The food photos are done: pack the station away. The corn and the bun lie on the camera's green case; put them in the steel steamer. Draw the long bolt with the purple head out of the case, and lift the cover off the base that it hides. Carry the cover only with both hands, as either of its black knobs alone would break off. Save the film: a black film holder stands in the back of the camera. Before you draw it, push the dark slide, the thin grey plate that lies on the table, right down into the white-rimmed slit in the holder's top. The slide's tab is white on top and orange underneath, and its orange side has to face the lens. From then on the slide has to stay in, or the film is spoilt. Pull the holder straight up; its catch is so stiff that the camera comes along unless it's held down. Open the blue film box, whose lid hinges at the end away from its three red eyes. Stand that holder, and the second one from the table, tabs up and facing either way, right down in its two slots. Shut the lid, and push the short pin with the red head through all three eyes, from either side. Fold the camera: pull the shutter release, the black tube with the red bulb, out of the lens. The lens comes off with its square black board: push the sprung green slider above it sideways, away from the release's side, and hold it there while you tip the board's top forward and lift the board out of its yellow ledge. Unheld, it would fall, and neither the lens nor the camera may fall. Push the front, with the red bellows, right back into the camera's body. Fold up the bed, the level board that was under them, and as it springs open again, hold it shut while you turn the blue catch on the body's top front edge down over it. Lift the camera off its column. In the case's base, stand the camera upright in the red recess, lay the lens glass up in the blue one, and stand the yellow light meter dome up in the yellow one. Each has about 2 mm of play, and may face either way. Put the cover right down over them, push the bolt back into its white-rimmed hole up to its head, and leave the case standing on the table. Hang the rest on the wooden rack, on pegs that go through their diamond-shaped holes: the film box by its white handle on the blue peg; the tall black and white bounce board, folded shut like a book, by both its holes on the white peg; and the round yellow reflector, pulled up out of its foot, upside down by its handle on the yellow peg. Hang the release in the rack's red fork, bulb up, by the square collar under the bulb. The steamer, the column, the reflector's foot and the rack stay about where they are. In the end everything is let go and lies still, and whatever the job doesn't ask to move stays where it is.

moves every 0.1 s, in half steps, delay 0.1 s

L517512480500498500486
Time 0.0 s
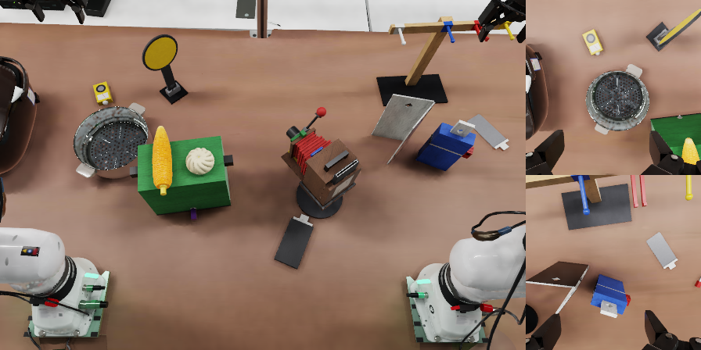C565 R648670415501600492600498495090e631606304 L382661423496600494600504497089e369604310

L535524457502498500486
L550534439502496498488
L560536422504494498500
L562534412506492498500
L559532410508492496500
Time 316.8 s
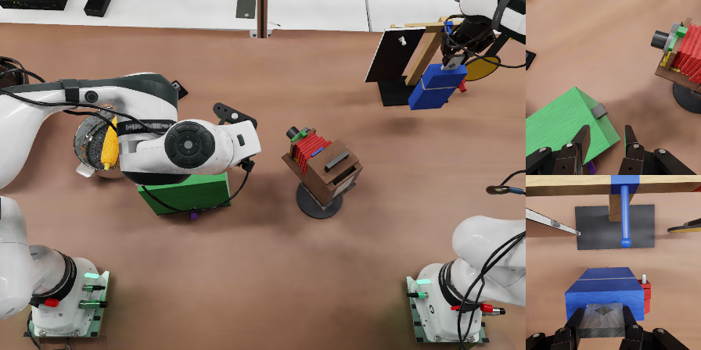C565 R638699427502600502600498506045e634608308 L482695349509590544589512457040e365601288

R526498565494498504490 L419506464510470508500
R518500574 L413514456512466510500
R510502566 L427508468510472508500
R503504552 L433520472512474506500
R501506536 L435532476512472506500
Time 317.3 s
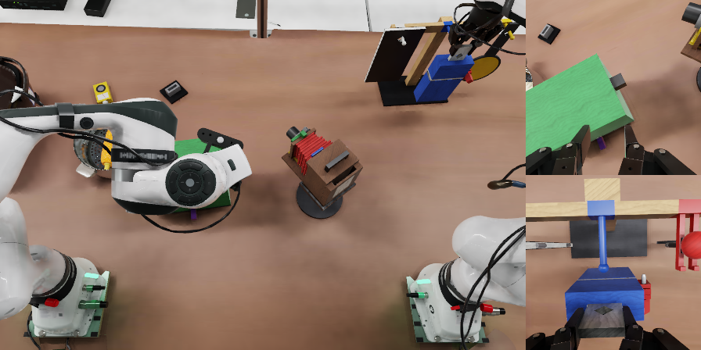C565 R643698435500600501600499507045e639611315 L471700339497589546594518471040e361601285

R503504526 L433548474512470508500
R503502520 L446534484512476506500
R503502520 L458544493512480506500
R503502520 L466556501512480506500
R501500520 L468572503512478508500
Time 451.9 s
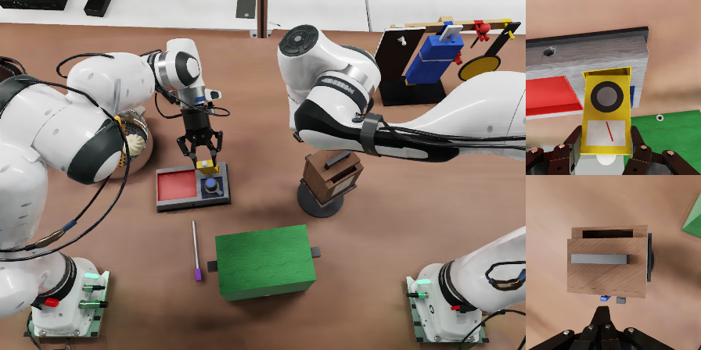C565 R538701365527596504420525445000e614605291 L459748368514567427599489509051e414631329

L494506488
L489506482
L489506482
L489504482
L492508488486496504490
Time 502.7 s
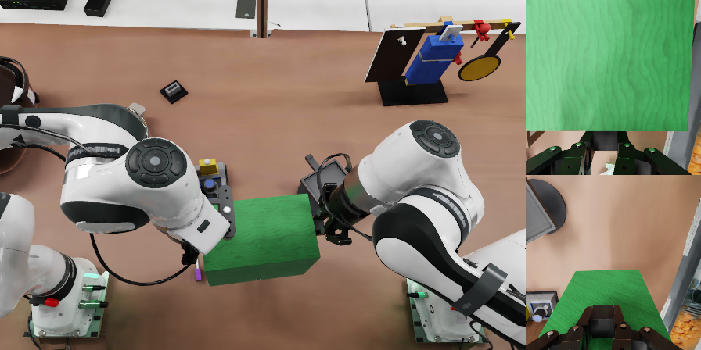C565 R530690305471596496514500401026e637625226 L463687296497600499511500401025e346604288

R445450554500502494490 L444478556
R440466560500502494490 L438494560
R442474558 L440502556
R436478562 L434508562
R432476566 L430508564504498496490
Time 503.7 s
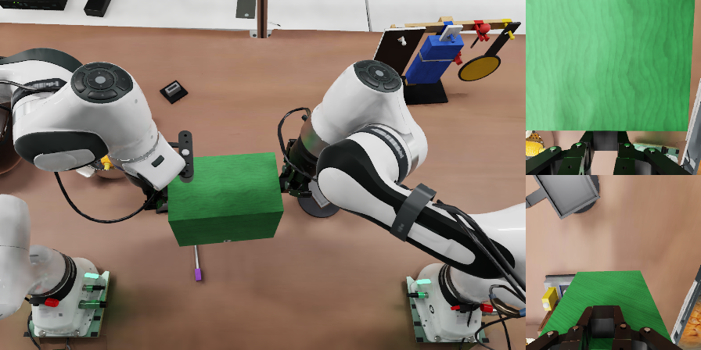C565 R511686328472596497512500401026e618611247 L445681320497600498511498401025e333608286

R430474560 L430510560504498496490
R433474554 L433510554
R432474556 L432510556e453528473
R428474558 L428510558e455526471
R433476552 L433510552
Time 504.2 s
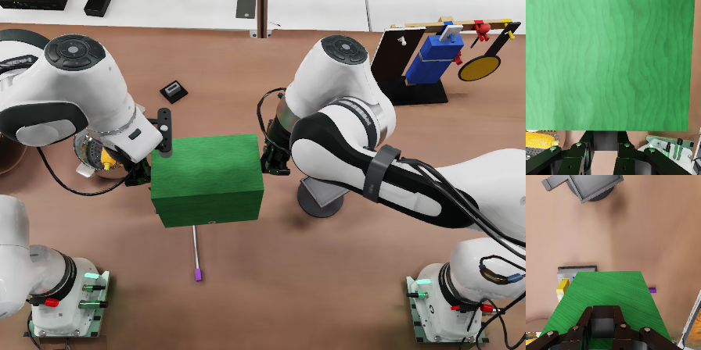C565 R501686340472596497512501401026e611607264 L435681332498600498511498401025e328611284

R430476556 L431510554
R428476560 L430510556
R433476552 L433512550
R429474554 L429512550
R430474556 L431510550
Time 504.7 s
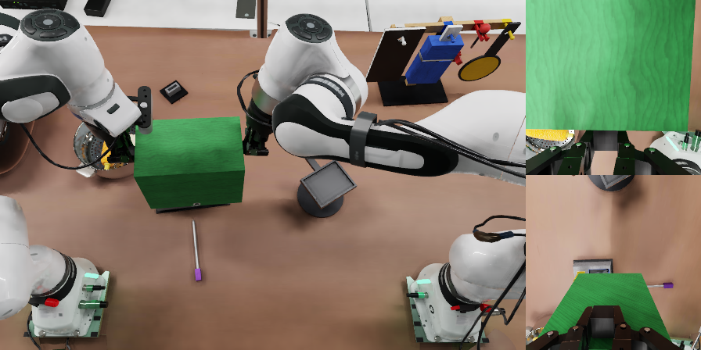C565 R491686351474597499512502401026e610606288 L425681344499600498511498401025e325613282

R431476552e497546666 L433510548
R447480536 L447510532
R455482527 L457508523
R465478523 L465506521506502502490
R469476521502504494490 L469504521506502502490
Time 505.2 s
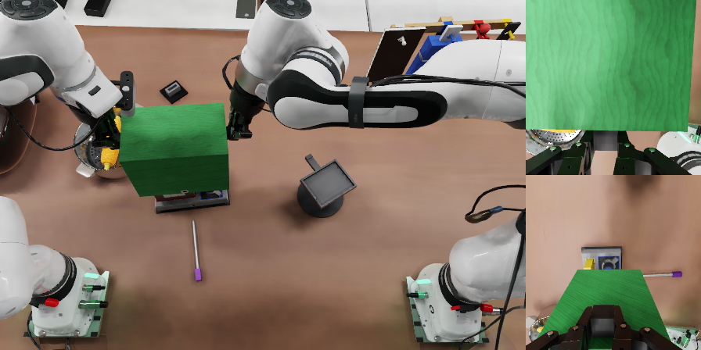C565 R482686361471596496514500401026e611611312 L416682353500600497512497401025e323614281

R471474519502504494490 L470502517506502502490
R474476515502504494490e468518515 L474502515506502502490
R476476515502504496490e468514509 L476502511506502502490
R478478513504504496490 L478502511506502502490
R480476511 L482500509506502500490
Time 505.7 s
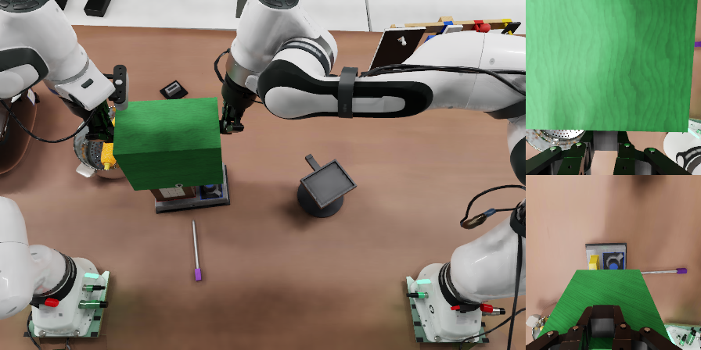C565 R478686365472596496513499401026e608615318 L412682357499600497512497401025e322614280

R482476511 L482500507
R484476508 L486500504e490508488
R488476506 L488500500e492508488
R490478504504502496490 L492500498
R494478502504502494490 L494502496
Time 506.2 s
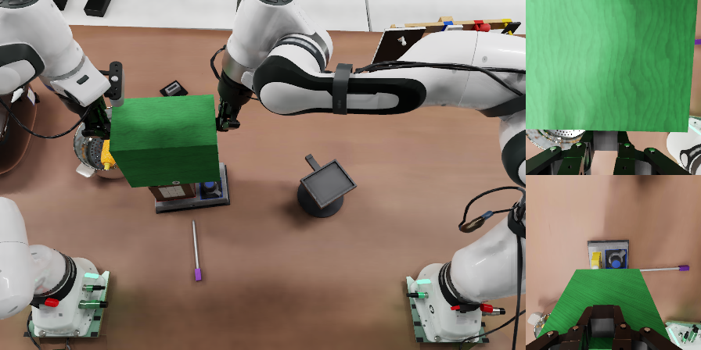C565 R476685366471596495513499401026e606616319 L410682359500600497512497401025e322614280

R496478500504502494490 L496502494
R496478500504502494490 L498502494
R496480500504502496490 L498502494
R496486500 L498504494
R496494500 L498506492
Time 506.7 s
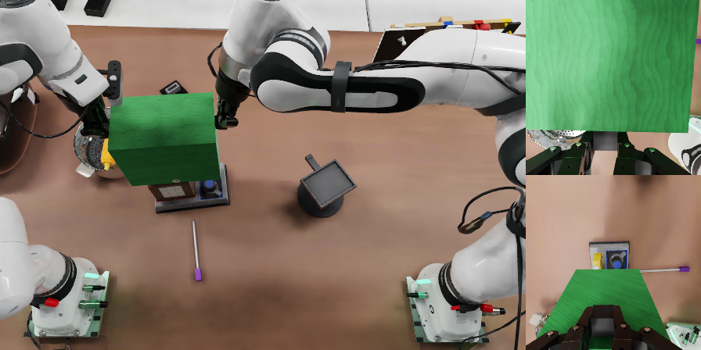C565 R476683366473596496513500401026e605617319 L409681360500600499511499401025e322614279

L500508492
L502508494
R500500506 L504506496
R502500508 L504504498
R502498508 L504502498
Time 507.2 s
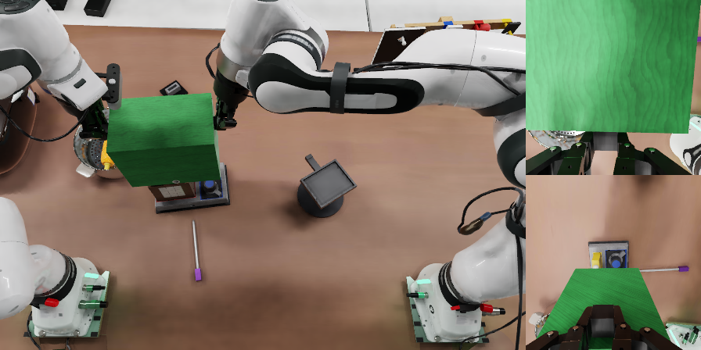C565 R475683366474596496513500401026e604617319 L409682359499600500511500401025e321615278

R502498508 L504500498
R502498506 L504498498
R502498506 L504498498
R502498504 L504498498
R502498504 L504498498
R500498504 L504498498
L504500496
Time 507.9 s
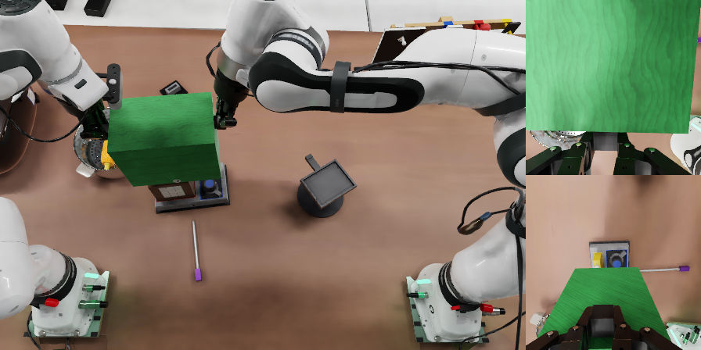C565 R475683366474596497512500401026e604617320 L409682359499600500511500401025e321615278

L502500496
L502500496
L502500496
L502500496
L502500496
R500504502 L502506496
R502508502500500498490 L504512496498500498490
R502510504 L504516496
R502514506502498496490 L504522496498498496490
R502534506 L504542498
R500554506 L502560500
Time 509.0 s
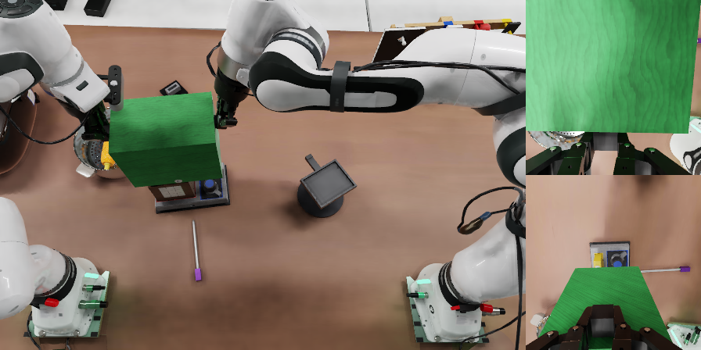C565 R476683367474597497512500401026e604617320 L409684359499600500512500401025e321615278

R498570504500498496490 L500574500
R494580504e482508503 L496582502
R492584504e480508501 L494582504
R492584502 L494582506500500498490
R494580498498500500490 L494580506
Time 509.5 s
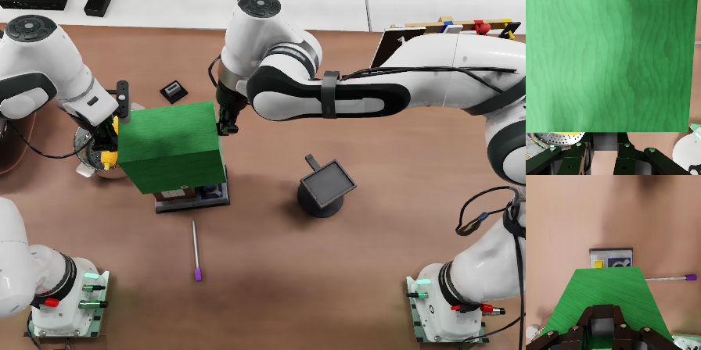C565 R476695368476597496513499401026e602619322 L410697358501600499513499401025e320616279

R494576498 L494580510498500496490
R492570500496500498490 L492574514
R492564502 L491568518498500498490
R490554502e474514503 L489558520
R492538500e478508495 L489542522
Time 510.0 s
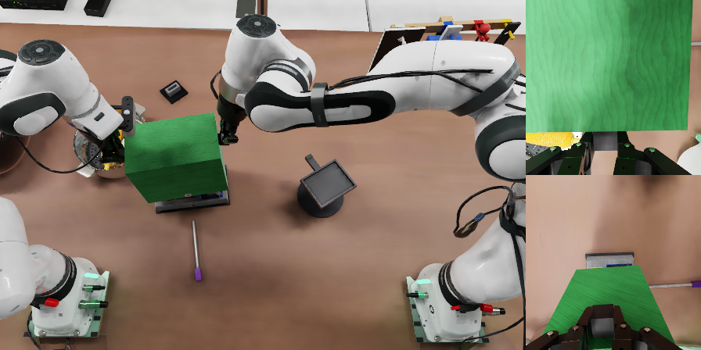C565 R475708369477597494513497401026e600622325 L410710357505600497514497401025e320616280

R492530498500500498490 L489536522
R492524496 L491532520498502502490
R492520494 L491532522
R490522494 L489532522
R490522494496498500490 L487532522
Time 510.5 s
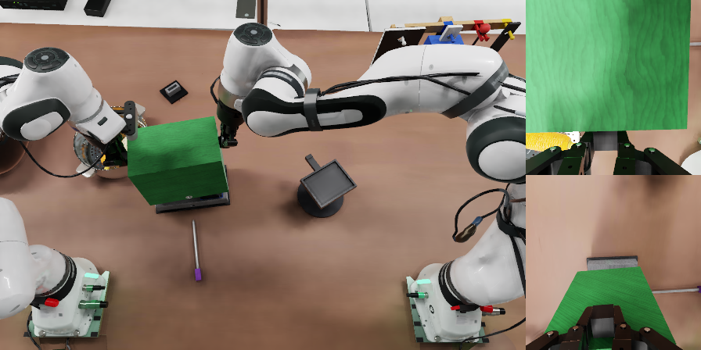C565 R475713370479598495513497401026e598623325 L409714358505600497514496401025e321615281

R490522494 L487532522
R490522494e480506495 L487532522500504502490
R490516494e482504493 L487526522
R490510492 L487520522
R490502492 L489514520
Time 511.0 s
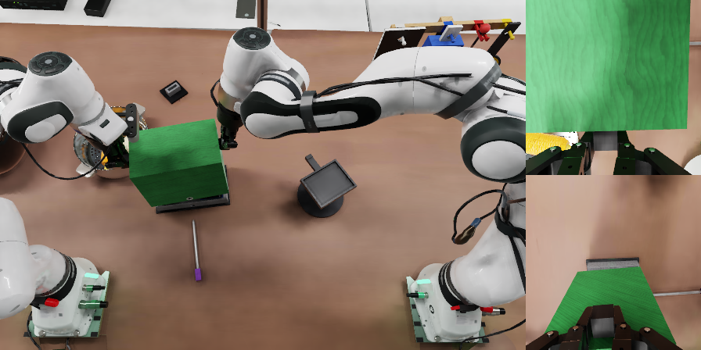C565 R475716370479598494513497401026e597624326 L409718358506600496514495401025e322614282

R492500492 L489510520
R492498490 L489510520
R492498490 L489508520
R494496490 L491508518
R496496490 L492506516
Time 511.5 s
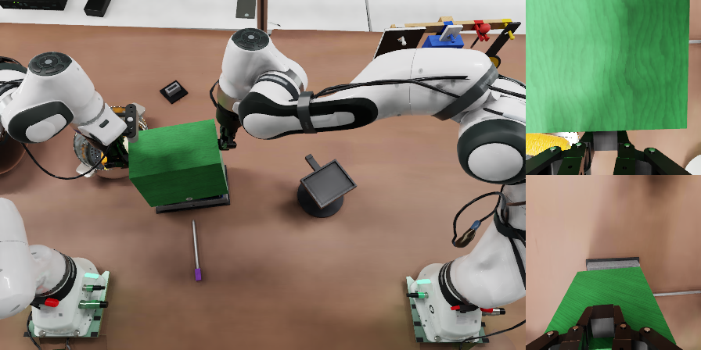C565 R474717370479598494513496401026e596625325 L409719358506600495513495401025e322614282

R498496490 L494502514
R498496490 L496500512
R500498492 L496496510
R500498492 L498496510
R500500492 L498494508
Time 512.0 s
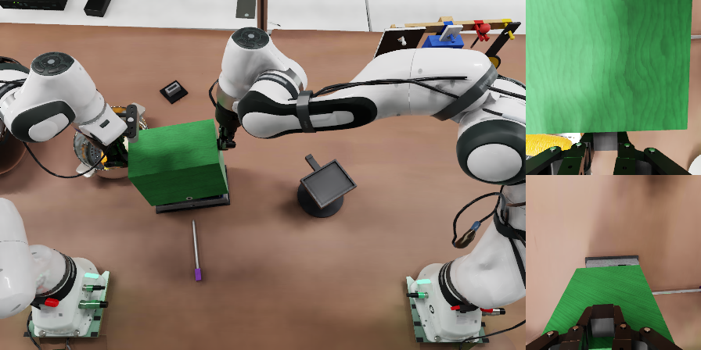C565 R474717370478597493513496401026e596625325 L408720360505600496511495401025e324613283

R502500492 L500494506
R502500492 L500494504
R502500492 L500496504
R502502492 L500496502
R502502492 L500496502
R501510478498506500490 L498502498498500500490
R499520464496510500490 L496508494498506502490
R501528464496510500490 L498516494498506502490
R503534470498508500490 L500524496
R505536478500506500490 L504528496
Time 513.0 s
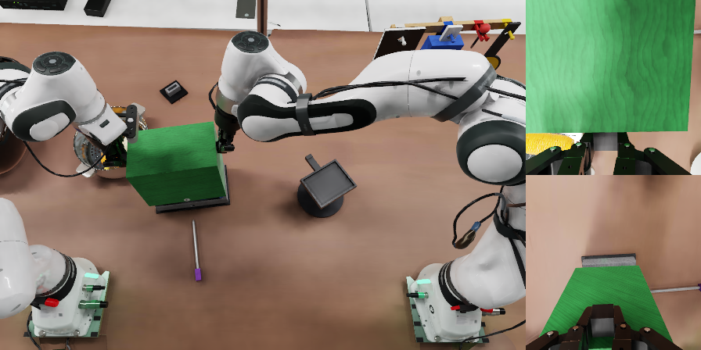C565 R473718368478597492512495401026e595625325 L407721360503600495509495401025e325612283

R508538486e494494486 L508532496
R508530490e494494486 L508528494
R510522492 L510520494
R512514494 L514512492
R514514496 L516508490
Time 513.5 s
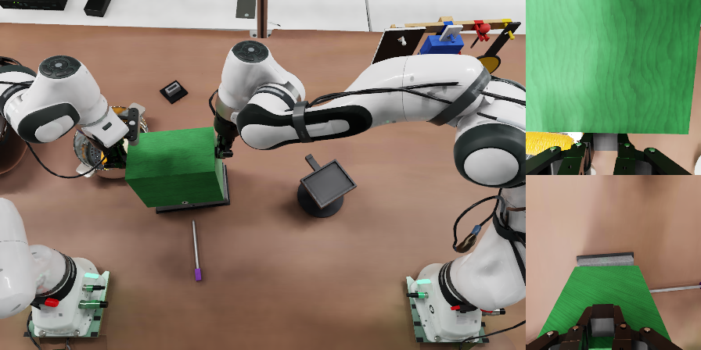C565 R472721366477597492510495401026e594624324 L405724361501600495509495401025e327611284

R520514491 L522508485
R526514487 L525508481
R530514483 L531508477
R535514479 L535508471
R539514479 L539508467
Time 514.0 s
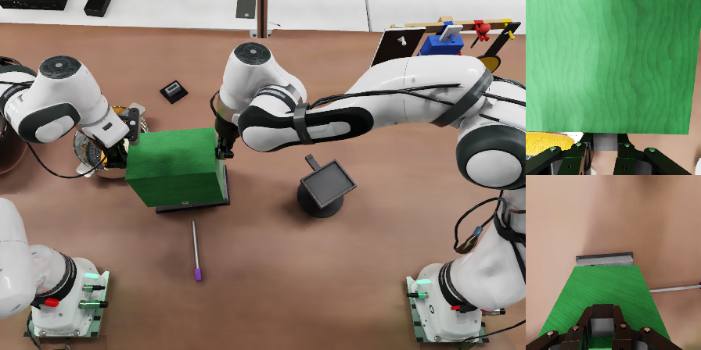C565 R472722366476597493510495401026e595623323 L406724361501600495508495400025e327611285

R541514477 L543510463
R535514481 L537512463498498496490
R532514485 L533514465496496496490
R530524485500500498490e507484480 L531520463498496498490
R530534483502500500490e507484478 L531526461500496500490
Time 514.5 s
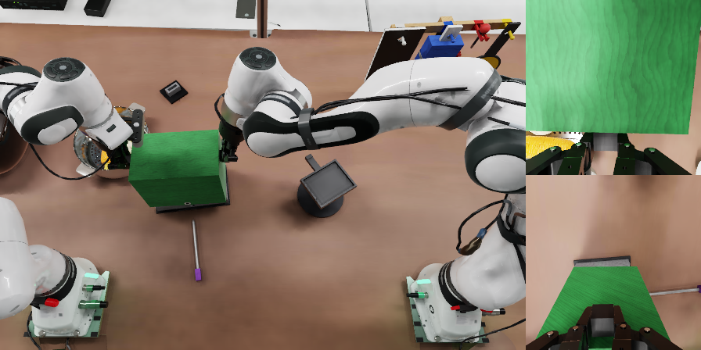C565 R475722364476597494509496400026e597621320 L408724360501600497507497400025e327611285

R528544483504500502490 L529532461502496502490
R526556483506500502490 L527540463504498502490
R518562489 L519552469
R512568494 L513560474
R510574496 L511566476
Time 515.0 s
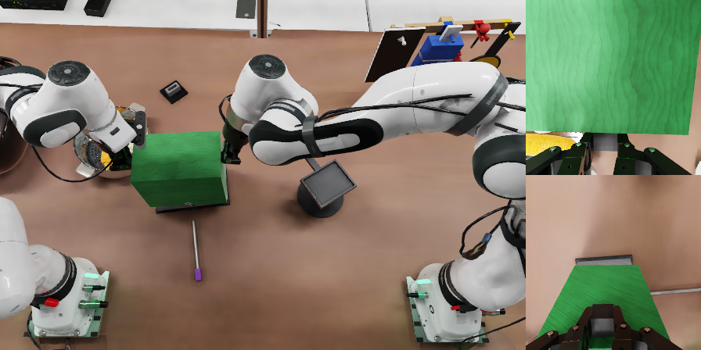C565 R476722363472596497509500400026e598618317 L409723359499600499508499400025e328611285

R510576496 L511566476
R512582494498498494490 L511572474
R512588494498498494490 L513576474
R514594492496498494490 L513582472
R514602492496498492490e473526521 L515586472
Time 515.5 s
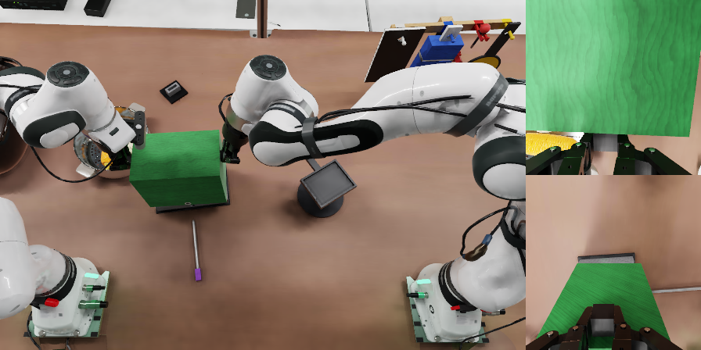C565 R475722364471596499508501400026e597618317 L409724360499600500508500400025e328611284

R516602490496498492490e473526519 L515586470e529484537
R516604488496498492490 L517588470e531484537
R518608487494496492490 L517588468
R520608485494496490490 L519586465
R500500500500500500490 L500500500500500500490
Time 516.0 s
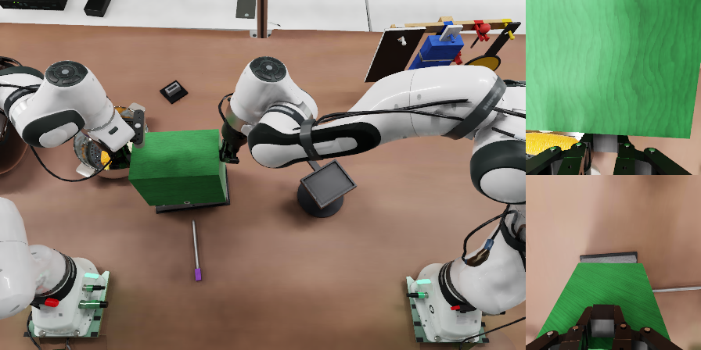C565 R475722364470595500508502400026e597618316 L408724361500600501508501400025e328611285

R500500500 L500500500
L502494496
R502502498 L502496494
R502502498 L502496494
R504496512498498494490 L502478494
R507488526498498490490 L502462494
R507472526498498490490 L502446494
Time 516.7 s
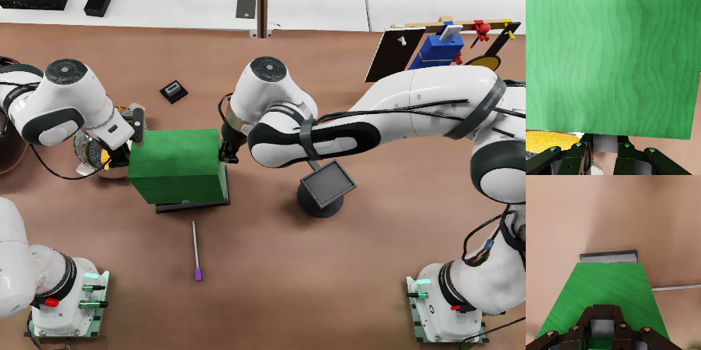C565 R474722365470595500507502400026e597618316 L408723363499600501508501400025e328611285

R505460520498498492490 L502436490
R504454516498498494490 L499430482
R504448514 L501426482
R506456514498498494490 L503438478498498494490
R506468514498496494490 L505454476496496492490
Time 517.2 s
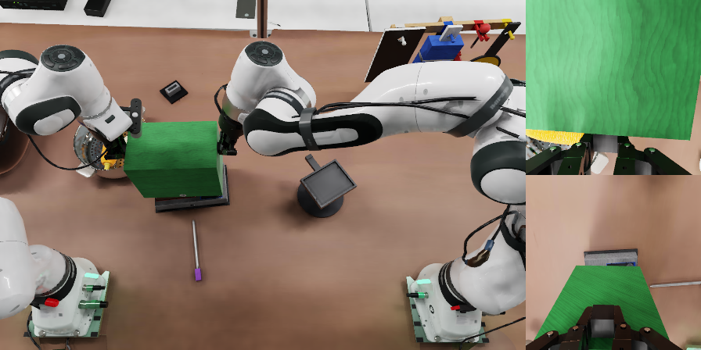C565 R474715367472596499509501400026e597618316 L407715364496600502508502400026e327611283

R506490516496496494490 L505478472496494490490
R505508518496494494490 L503496470494492490490
R503520520496492494490 L503508468494492490490
R501528522494490494490 L501518466492490490490
R503528520494492494490 L503518466494490490490
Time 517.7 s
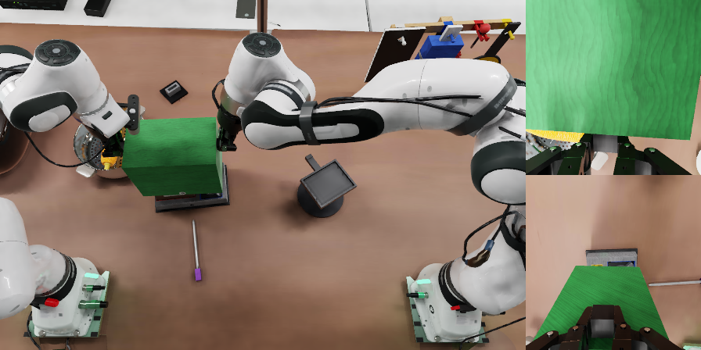C565 R474712367473596498511501401026e596618316 L407712364497600502509502400026e326612283

R503530520494492492490 L503520466494490488490
R503528520496494492490 L505520468494492488490
R505528518496494492490 L505520468494492488490
R505528518496494492490 L505520468494490490490
R505528520496494492490 L507522468494490490490
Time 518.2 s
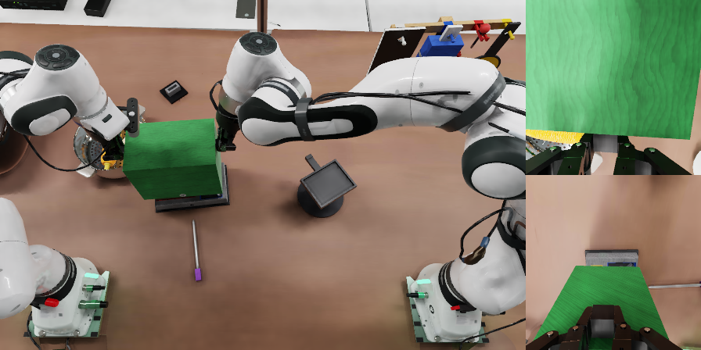C565 R473715368473596495514499401026e595620319 L406716363498600500512500401025e325612283

R505530520496494492490 L507522470494490490490
R505526520498494492490 L507518472494492490490
R507520518498496492490 L507512474496492490490
R507516518498498492490 L507508476496494492490
R508514516500498492490 L509506476496494492490
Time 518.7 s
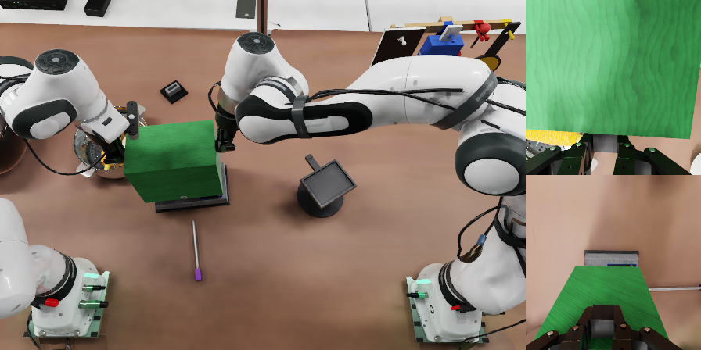C565 R472717369474596493517497401026e594622320 L406718362499600499514499401025e325612282

R508514516500498492490 L509504476496494492490
R508514514500498492490 L509504476496494492490
R506514516500500494490 L507504478496496492490
R506512514 L505500482498496494490
R504510514 L504496484
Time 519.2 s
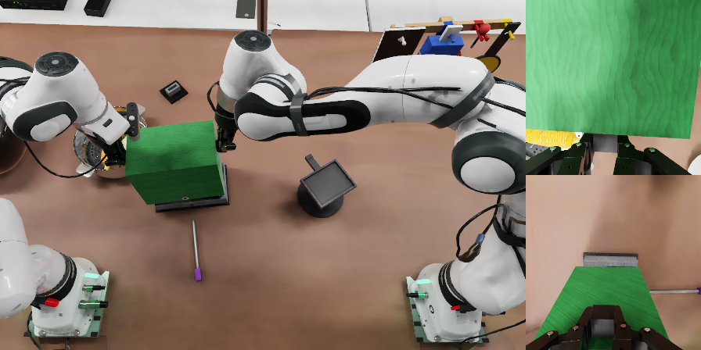C565 R473718369476597492518496402026e593623321 L407719361501600498516498401025e325612282

R504504512 L504494486
R502498510 L502494488
R502494508 L502496490
R502492508 L500498490
R502494506 L500500492
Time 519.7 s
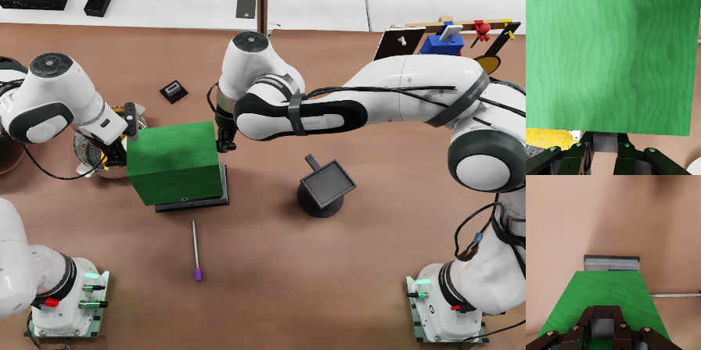C565 R473720370477597492519496402026e592624323 L407719360504600498518498402025e323613281

R502494506 L500502492
R502494506 L500504494
R502494504 L498504494
R502494504 L498504494
R502494504 L498504496
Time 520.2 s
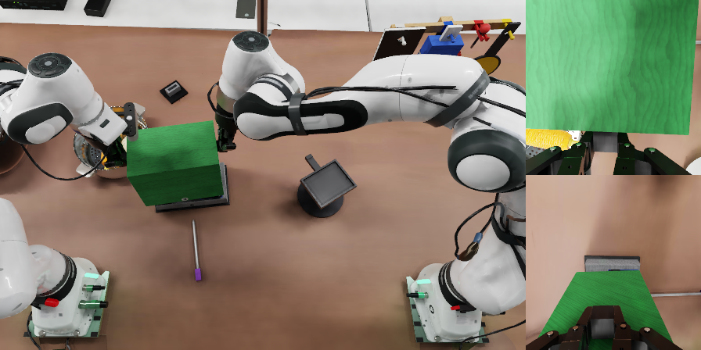C565 R473720371477597492517496402026e592624323 L407718359504600498518498402025e323614280

R502494504 L498504498
R502496502 L498504498
L498504498
L498504500
hold
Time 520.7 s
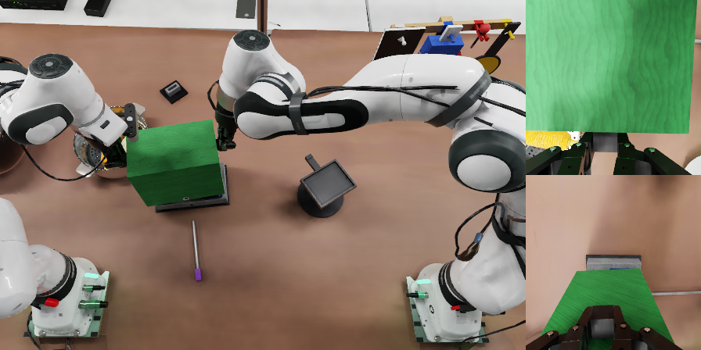C565 R473719371477597492517496402026e593624322 L407719359503600498518497402025e323614280

R504502500
R504502498
R504502498
R504502498
R510494486500504492490 L502506506500508494490
R515484474502510486490 L506512506500514488490
R515494476502510488490 L506520506500512488490
R513506482502506490490 L506526506500508490490
R512520490500502492490 L506530504502504494490
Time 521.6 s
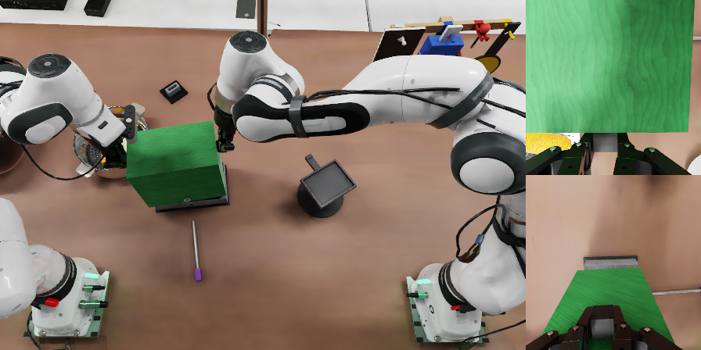C565 R473718369479598494512496401026e593623321 L407720359506600496512496401025e322614281

R510530494500500494490 L504532506
R508526498 L502526508
R504522500 L500520512
R502518500 L498514512
R502516500 L496514512
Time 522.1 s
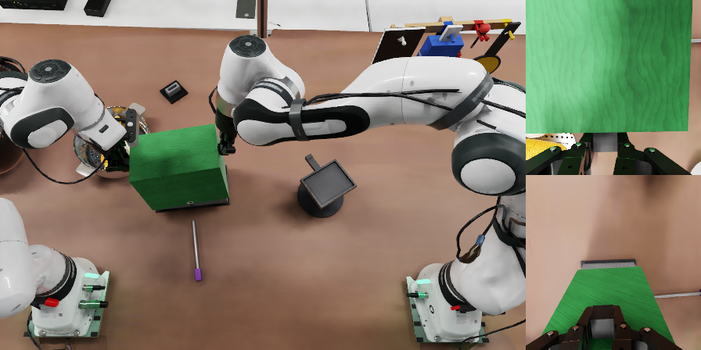C565 R474719368481598493512496401026e593623321 L409723358508600495511494401025e322614282

R508516496 L502514508
R512516492 L508514504
R518514485 L512514500
R519510481 L514514496
R523508477 L518514491
R527504473 L522514487
R523502475 L518514487
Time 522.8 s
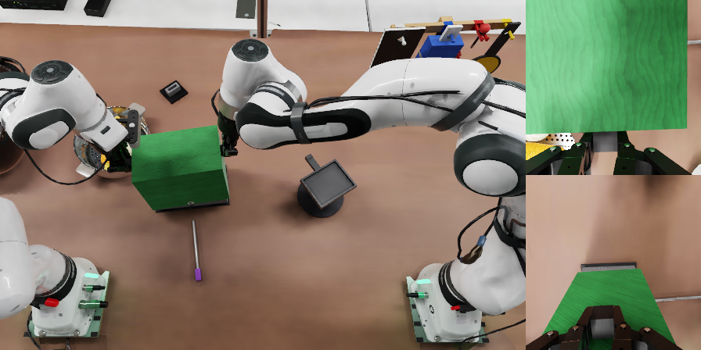C565 R476721368481598495512497401026e593622320 L410723357509600496510495401025e322614283

R521502477 L516514490
R519510475500498500490 L514520488504496504490
R519520473502498502490 L516524486506496506490
R519530473504498504490 L514530486508496508490
R515536474504498504490 L510536486510496510490
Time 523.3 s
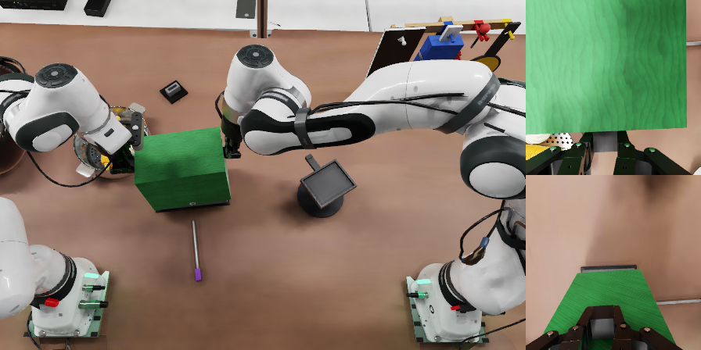C565 R478722367480598497511499401026e595620318 L412723357508600497509497400026e323613283

R507542480 L502546492508496508490
R502546486e488504496 L496554498506496506490e520488517
R496548490e480512503 L490558500504496504490e521486521
R494548490 L488560500502496504490
R494554488 L488564498502496504490
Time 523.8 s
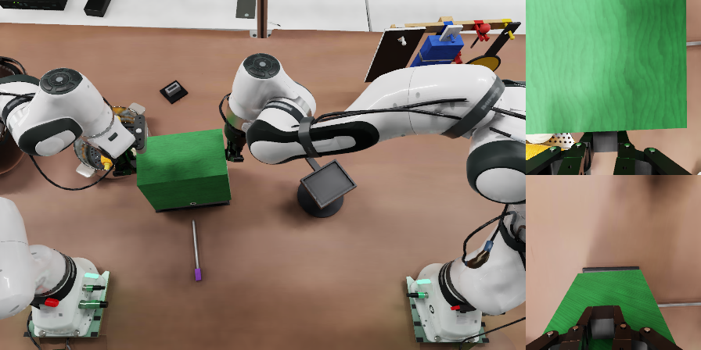C565 R479724366478598500511503401026e596619316 L413723356506600500509500400026e324613283

R494560488494498500490 L488570498502496506490
R494564488494498500490 L488576496502496506490
R494570488494496500490 L488582492500496506490
R492566486494496502490 L486580488500496508490
R500500500500500500490 L500500500500500500490
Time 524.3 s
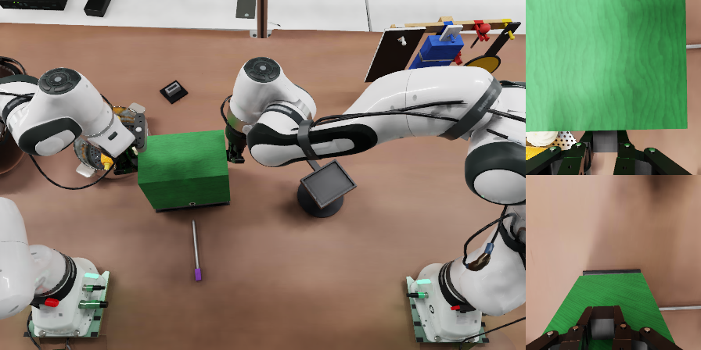C565 R479726366479598501510503401026e595619316 L414724358508600502509501400026e324613284

R500500500 L500500500
L500490500
L500490500
R502470496498500498490 L500480500
R504440490498500496490 L500470500
R506412486496500494490 L500458500
R506412484494500494490 L500458500
R504414484494500496490 L500446500
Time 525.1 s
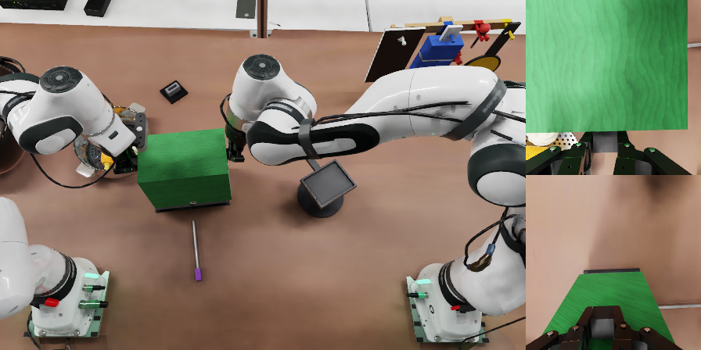C565 R480722366480598502509504401026e596618315 L414722358506600501508501400026e324613284

R506424486494500496490 L500436500
R506426488494500496490 L502428500
R506422488492500498490 L502422500
R502434490492500496490 L498436500500498494490
R498446490490500494490 L494450502500496492490
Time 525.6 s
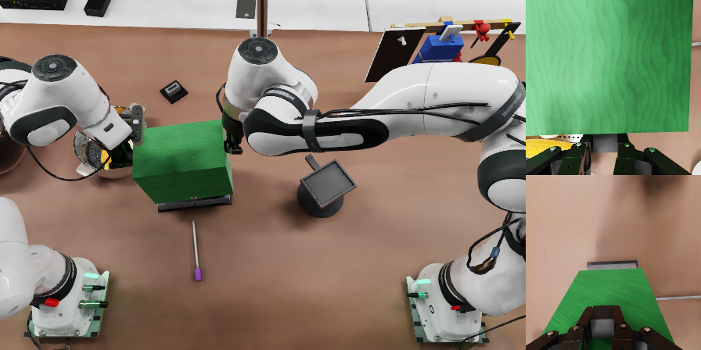C565 R479711366481598503509504401026e597616312 L413714358506600501507501400025e321615282

R494466492490500494490 L490474502498496490490
R488480492490500492490 L486492502498496488490
R484492494488500490490 L482506505498496488490
R480500497488498490490 L478514505498496488490
R480502499490498488490e461530519 L480518505498496488490
